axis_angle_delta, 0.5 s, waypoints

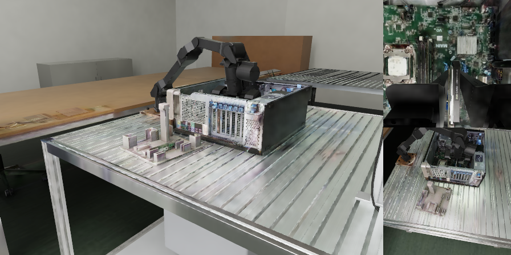R 403 220 92, -18 26 -95, 84 54 -1, 12. Camera 1390 -309 373, -90 31 -30, 32 95 0

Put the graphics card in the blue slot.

position: -0.1 -0.2 -0.2; rotation: 0.36 -0.56 0.75 0.5; gripper: 0.0
